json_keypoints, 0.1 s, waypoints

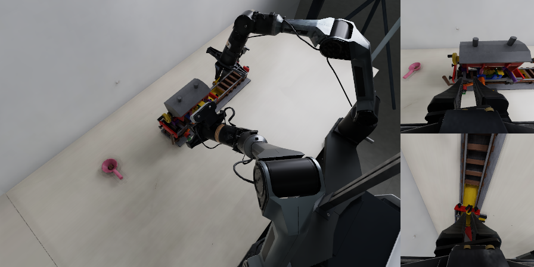R 472 -131 130, 17 26 -95, -98 -6 -19, 10. L 412 88 127, 87 -3 -50, -3 -100 -1, 23. Camera 103 413 797, 34 -40 -85, -76 -65 0
{"right": {"points": [451.1, -162.6, 244.1, 486.5, -130.1, 133.1, 456.7, -131.8, 127.2]}, "left": {"points": [307.7, 90.7, 186.9, 410.9, 66.4, 126.8, 412.3, 109.0, 127.1]}}

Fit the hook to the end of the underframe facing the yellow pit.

{"right": {"points": [462.0, -166.0, 216.1, 488.9, -134.9, 102.9, 469.1, -135.2, 99.9]}, "left": {"points": [308.4, 91.1, 186.8, 411.5, 66.8, 126.7, 412.9, 108.1, 126.7]}}
